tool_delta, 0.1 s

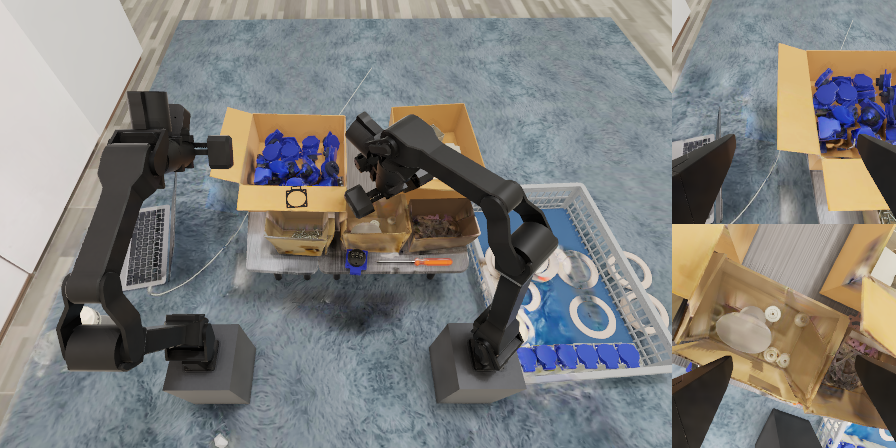R 113 657 500, 6 96 26, 88 -18 44, 86. L -292 545 547, 1 64 77, 100 1 -2, 86. Camera 822, 0 84 55, 100 0 0

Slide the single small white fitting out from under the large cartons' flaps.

R511492499499500485500 L500500500
